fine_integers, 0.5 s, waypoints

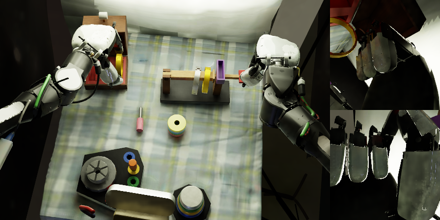R 556 -200 110, 33 67 -67, -89 45 1, 0, tips 42 83 63, 45 58 67, 27 75 4, 41 71 -10, 53 70 -27. L 582 118 58, 9 -53 -84, 100 7 6, 61, tips 16 -115 84, 16 -28 86, 19 -74 17, 37 -73 8, 51 -74 -6. Camera 11 -50 1016, 43 4 -90, 8 -100 0
55645,-20011,11013,-12433,20202,5630,0,4243,8300,6256,4518,5772,6734,2682,7474,418,4138,7117,-1032,5270,6953,-2685,58243,11829,5835,18208,19197,-4629,6090,1565,-11513,8370,1634,-2789,8574,1919,-7361,1730,3682,-7339,808,5121,-7447,-608

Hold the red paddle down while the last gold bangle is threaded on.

55652,-20015,11026,-12435,20202,5632,0,4249,8315,6259,4509,5858,6693,2682,7474,418,4136,7117,-1035,5270,6953,-2685,55158,6968,13317,18941,20536,-4858,5050,1563,-11522,8370,1633,-2787,8574,1918,-7361,1727,3685,-7339,813,5121,-7447,-608
